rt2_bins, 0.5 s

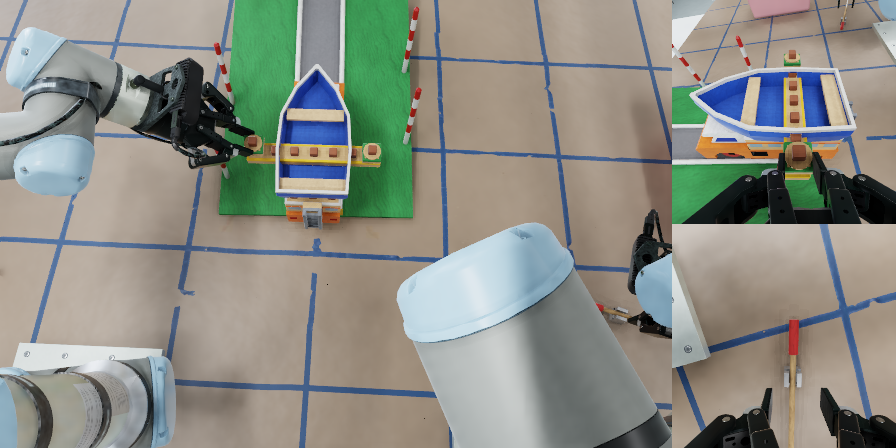R 224 -548 74, 0 0 -100, 96 -29 0, 50. L 425 114 203, 12 -70 -71, -99 -2 -14, 31. Camera -4 -44 900, 39 1 -92, 5 -100 1

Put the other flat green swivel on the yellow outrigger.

0 128 128 127 128 128 128 108 128 128 126 128 128 128 255
